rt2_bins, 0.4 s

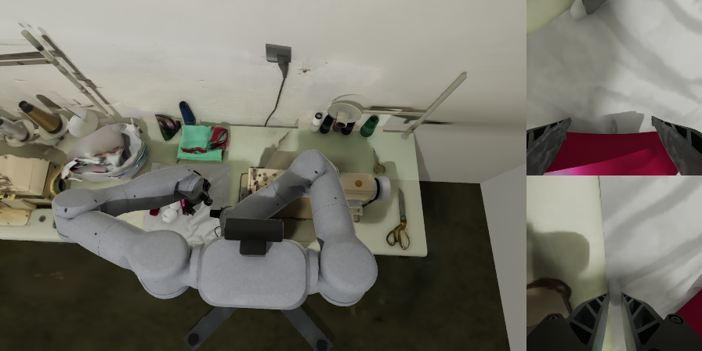R 226 137 18, 37 24 -90, 1 96 27, 9. L 258 249 24, 0 0 -100, -91 42 0, 83. Camera -17 -23 1211, 31 2 -95, 4 -100 -1

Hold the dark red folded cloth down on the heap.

0 128 109 129 136 133 116 255 128 133 128 128 128 128 0
